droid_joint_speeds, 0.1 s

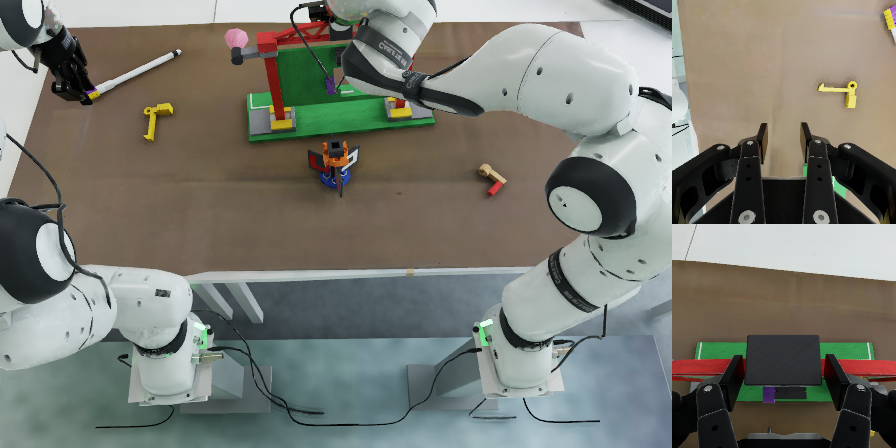R joints 18 2 22 -104 -33 135 53, 573 -2 356, 63 7 -77, 10 -99 0, 67. L joints -9 -26 17 -124 6 99 -86, 411 520 318, 0 -1 -100, 100 7 0, 35. Camera -249 16 1089, 42 0 -91, -2 -100 -1

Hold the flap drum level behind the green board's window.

[0.01, -0.03, 0.01, 0.01, -0.01, -0.03, 0.01, 0.23, 0.00, 0.00, 0.00, 0.00, 0.00, 0.00, 0.00, 0.60]
